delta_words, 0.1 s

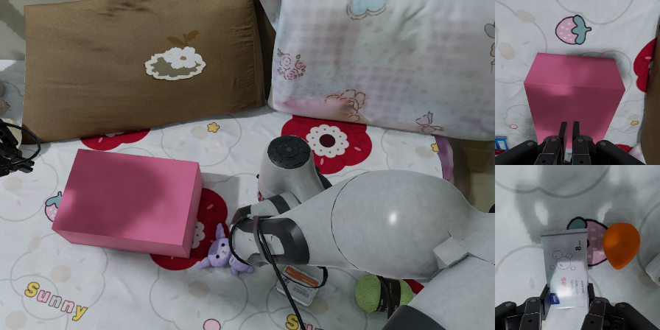R 60 947 341, -1 100 1, 14 1 -99, 43. L -440 756 393, 55 84 1, 4 -4 100, 10. Camera 990, 0 89 46, 100 0 0

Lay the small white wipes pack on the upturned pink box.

R right 5 up 20 near 10 tipnear 1 cw 1 tipright 1 close 39 L right 0 tipaway 0
